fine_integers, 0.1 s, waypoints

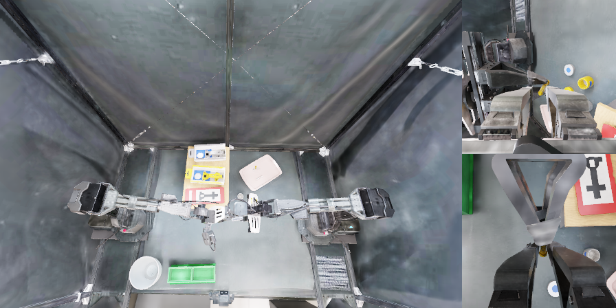R -3 -55 207, 0 60 -80, 100 0 0, 7. L -5 -36 223, 2 -81 -58, -1 58 -81, 15. Camera -164 1 1135, 44 -2 -90, 1 -100 3
-313,-5484,20722,-18490,-18513,-6202,660,-543,-3585,22316,-221,27827,-14343,1529

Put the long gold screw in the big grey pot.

-264,-5582,20749,-18668,-18368,-6134,0,-447,-3562,21828,-61,27829,-14235,0
